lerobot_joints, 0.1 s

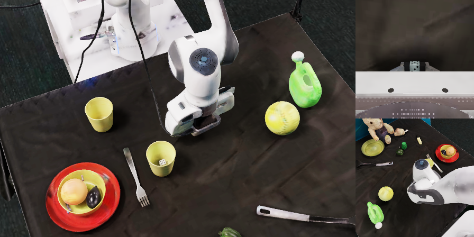R joints 41 6 -39 -144 7 151 36, 465 16 17, 0 0 -100, -10 99 0, 15. Camera 1083 -324 1126, -50 22 -84, 40 91 0
{"j1.pos": 41.4, "j2.pos": 5.8, "j3.pos": -38.6, "j4.pos": -144.2, "j5.pos": 7.3, "j6.pos": 150.6, "j7.pos": 36.3, "grip.pos": 19}

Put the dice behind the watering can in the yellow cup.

{"j1.pos": 41.8, "j2.pos": 4.2, "j3.pos": -39.3, "j4.pos": -144.4, "j5.pos": 5.3, "j6.pos": 149.6, "j7.pos": 38.1, "grip.pos": 10}
